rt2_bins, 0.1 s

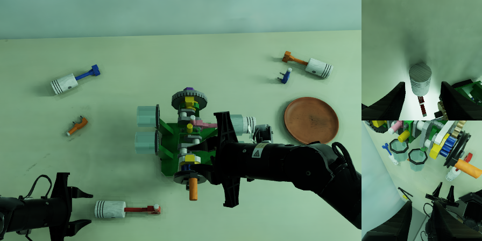R 235 -16 256, 30 70 -64, -86 -9 -50, 30. L 183 241 64, 23 -49 -84, 96 -2 28, 52. Camera 18 12 855, 44 0 -90, -2 -100 -1

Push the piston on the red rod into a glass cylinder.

0 128 128 128 128 128 128 179 128 128 128 128 128 128 120
